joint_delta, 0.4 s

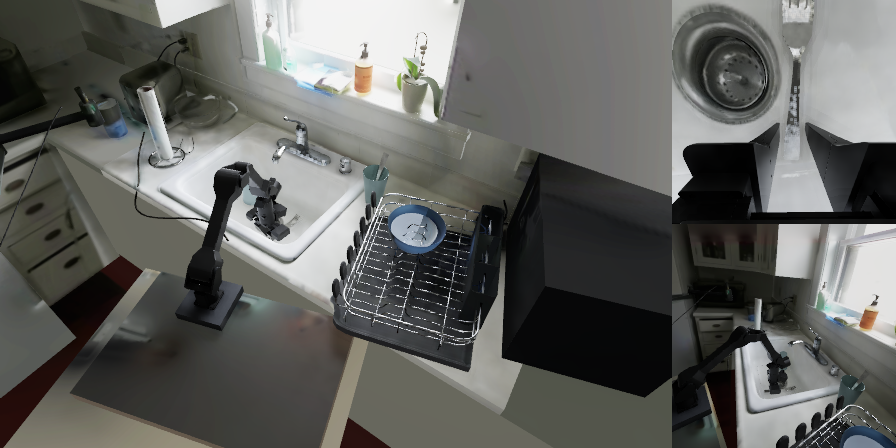R joints 2 147 88 -31 0 27, 418 13 -173, 0 0 -100, -43 -90 0, 29. Camera -546 -543 1000, 67 20 -71, 29 -96 0

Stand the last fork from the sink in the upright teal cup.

R500508502506500500492
